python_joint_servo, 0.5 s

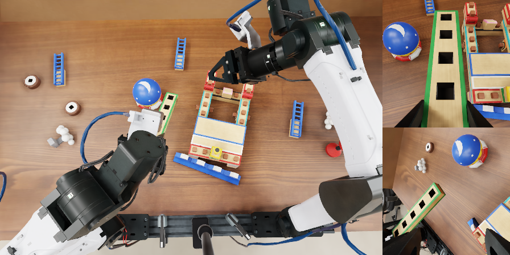R joints 14 101 104 -73 -46 4, 338 -43 291, 6 75 -66, 34 -64 -69, 56. L joints -47 52 53 -51 -20 -25, 212 106 242, 67 -23 -70, -28 -96 5, 31. Camera 61 29 780, 30 -1 -95, -2 -100 0
right.servo_j([0.243, 1.764, 1.820, -1.279, -0.800, 0.064])
right.gripper.move(0.056)
left.servo_j([-0.827, 0.904, 0.930, -0.885, -0.352, -0.436])
left.gripper.move(0.031)

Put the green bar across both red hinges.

right.servo_j([0.198, 1.568, 1.571, -1.115, -0.898, -0.322])
right.gripper.move(0.055)
left.servo_j([-0.718, 0.917, 1.030, -1.017, -0.018, -0.738])
left.gripper.move(0.000)
